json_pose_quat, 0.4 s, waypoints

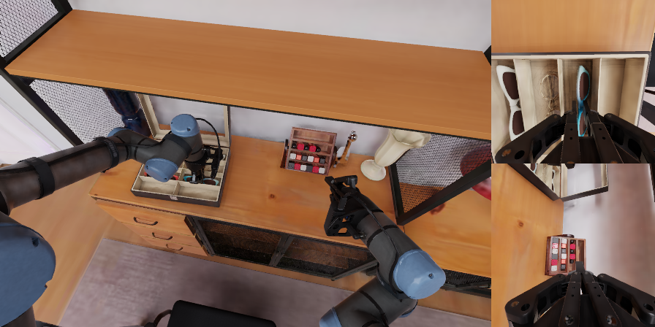R 574 -246 265, 81 39 -44, 47 3 88, 0. L 621 182 43, 0 0 -100, -100 -5 0, 13. Camera 217 -73 855, 52 10 -85, 19 -98 0
{"right": {"position": [0.574, -0.246, 0.265], "rotation": [0.241, 0.515, 0.675, 0.470], "gripper": 0.000}, "left": {"position": [0.621, 0.182, 0.043], "rotation": [0.002, 0.725, -0.689, -0.002], "gripper": 0.013}}

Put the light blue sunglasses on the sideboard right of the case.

{"right": {"rotation": [0.241, 0.515, 0.674, 0.471]}, "left": {"position": [0.622, 0.182, 0.069], "gripper": 0.000}}
